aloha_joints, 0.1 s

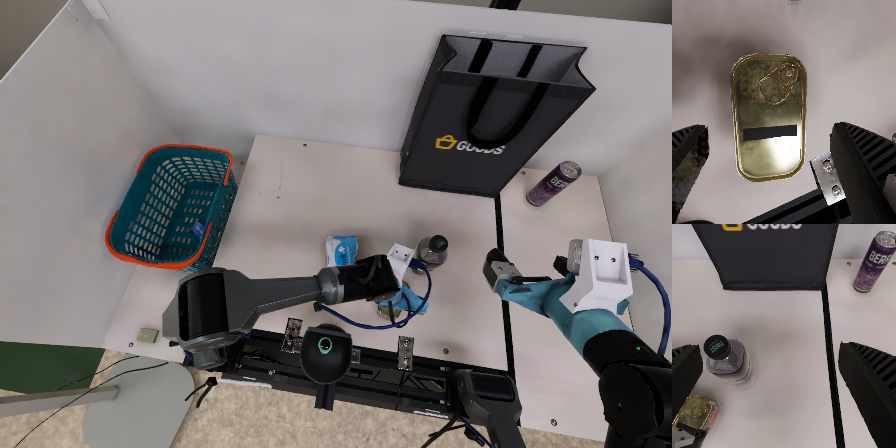R joints 1 41 -66 1 71 1, 204 -276 463, 76 4 -65, 4 -100 -2, 94. L joints -68 104 -77 -2 52 -48, 161 -94 221, 10 -27 -96, -32 -92 23, 82. Camera 1 15 947, 41 7 -91, 16 -99 0
[-1.187, 1.815, -1.347, -0.029, 0.904, -0.836, 0.87, 0.009, 0.710, -1.152, 0.018, 1.231, 0.024, 1.00]

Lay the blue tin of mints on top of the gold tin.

[-1.147, 1.706, -1.312, -0.009, 0.989, -0.869, 0.87, 0.009, 0.710, -1.152, 0.018, 1.231, 0.024, 1.00]
